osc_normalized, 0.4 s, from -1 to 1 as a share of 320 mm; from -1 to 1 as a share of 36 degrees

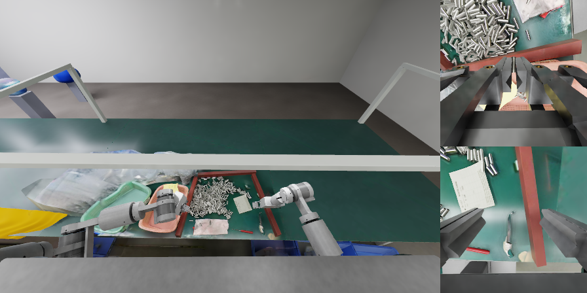R 483 -250 104, 30 0 -96, 0 -100 0, 74. L 466 208 122, 25 1 -97, -89 39 -23, 5. Base. Camera 103 -1 966, 72 0 -70, 0 -100 -1

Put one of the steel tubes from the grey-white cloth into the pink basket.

[0.000, 0.000, 0.000, 0.000, 0.000, 0.000, -1.00, 0.039, 0.088, 0.041, 0.053, -0.049, 0.039, 0.98, 0.000, 0.000, 0.000]
